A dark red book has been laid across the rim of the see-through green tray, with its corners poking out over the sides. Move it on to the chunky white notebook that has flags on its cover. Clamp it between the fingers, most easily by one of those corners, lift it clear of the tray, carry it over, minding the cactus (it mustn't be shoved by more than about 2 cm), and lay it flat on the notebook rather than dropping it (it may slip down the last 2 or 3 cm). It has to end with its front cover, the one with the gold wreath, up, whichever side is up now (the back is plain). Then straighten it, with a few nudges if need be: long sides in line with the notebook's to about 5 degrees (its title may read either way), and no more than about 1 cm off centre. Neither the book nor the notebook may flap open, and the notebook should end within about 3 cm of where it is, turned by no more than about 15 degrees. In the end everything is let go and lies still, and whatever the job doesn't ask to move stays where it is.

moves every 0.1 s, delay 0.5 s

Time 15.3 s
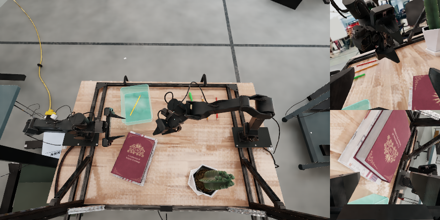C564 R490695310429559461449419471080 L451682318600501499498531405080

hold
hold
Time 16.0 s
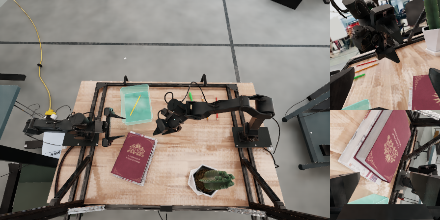C564 R490695310429559461449419471080 L451682318600501499498531405080

done
